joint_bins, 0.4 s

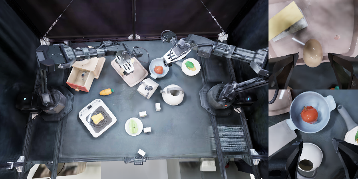R joints -33 -12 28 1 61 27, 170 -185 152, 11 18 -98, 51 -85 -10, 56. L joints 26 25 2 0 63 -5, 187 69 39, -1 0 -100, -87 -50 0, 58. Camera -275 18 974, 34 -1 -94, -3 -100 0

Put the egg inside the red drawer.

128 128 128 128 128 128 226 128 128 128 128 129 128 239
